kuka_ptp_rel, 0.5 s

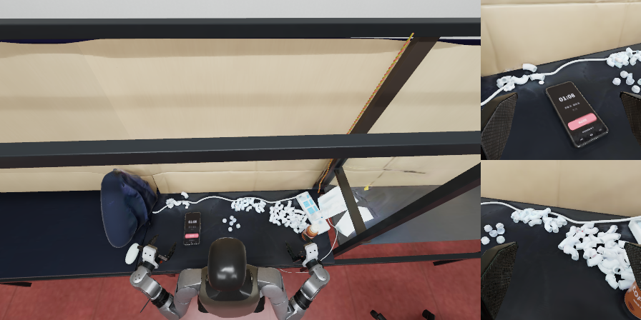R joints 23 -18 -67 -35 30 42 73, 165 -280 182, 89 36 -26, 35 -93 -8, 82. L joints 15 17 73 -38 -21 44 -83, 168 273 184, 89 -38 -23, -39 -92 4, 82. Camera -81 -13 1233, 53 -3 -85, -1 -100 2

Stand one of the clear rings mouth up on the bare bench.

R: PTP_REL {A1 -1.38, A2 -7.74, A3 14.25, A4 -2.36, A5 -11.68, A6 -10.83, A7 2.58}
R: GRIP(37.3)
